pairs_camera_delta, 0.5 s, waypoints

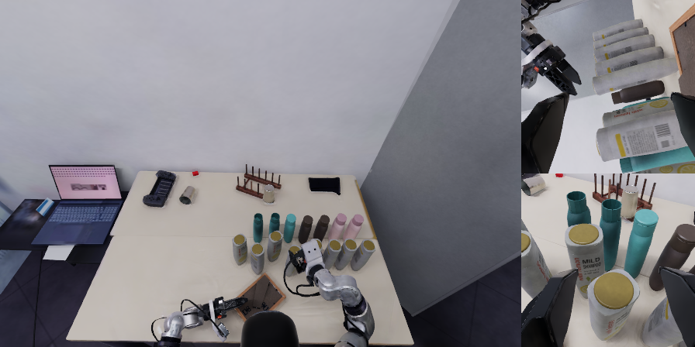R 131 258 837, -35 -34 87, 92 -31 25, 61. L -57 426 818, 96 -18 23, -12 48 87, 76. Camera 1009, 2 -69 -72

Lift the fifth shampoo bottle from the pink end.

R: position x=+6 y=+42 z=+19 rotation rx=-4.0 ry=-1.7 rz=+1.2 grip=+1 | L: position x=+0 y=+0 z=+0 rotation rx=+0.1 ry=+0.0 rz=+0.0 grip=+1
